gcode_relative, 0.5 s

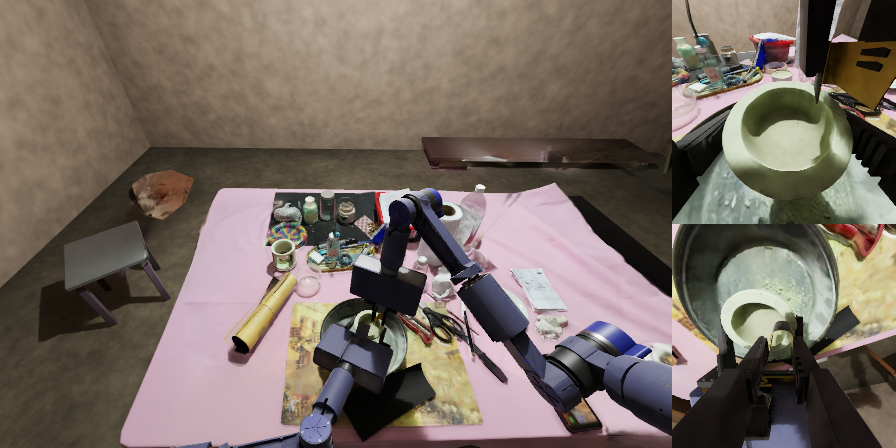R 493 -105 152, -16 6 -98, -43 -90 1, 17. L 496 -84 106, 84 -40 -37, -43 -90 0, 71. Base. Camera 130 -1 766, 75 -1 -66, -1 -100 0

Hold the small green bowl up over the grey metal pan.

T1 G91 G1 X3.7 Y15.2 Z-5.5 A0.0 B0.0 C-0.2 S11.8
T2 G91 G1 X0.5 Y1.4 Z-0.2 A0.0 B0.0 C0.0 S30.1
